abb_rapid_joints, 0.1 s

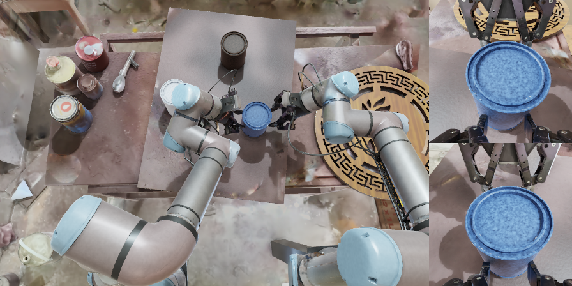R joints 82 -77 107 -116 -60 82, 546 -110 148, 0 50 -87, 100 0 0, 50. L joints 62 -69 109 -150 -123 -124, 546 3 141, 0 -61 -79, -100 0 0, 50. Camera 214 160 1171, 24 -6 -97, -7 -100 4
T_ROB_R: MoveAbsJ [82.4,-77.0,107.5,-116.1,-60.0,82.2], vmax, fine, tool0;
T_ROB_R: g_MoveTo 49.9;
T_ROB_L: MoveAbsJ [62.0,-69.4,108.8,-149.7,-123.2,-123.6], vmax, fine, tool0;
T_ROB_L: g_MoveTo 50.2;

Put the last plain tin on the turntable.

T_ROB_R: MoveAbsJ [82.5,-75.9,108.5,-118.2,-59.6,82.2], vmax, fine, tool0;
T_ROB_R: g_MoveTo 49.7;
T_ROB_L: MoveAbsJ [62.0,-68.0,109.2,-151.6,-123.6,-123.4], vmax, fine, tool0;
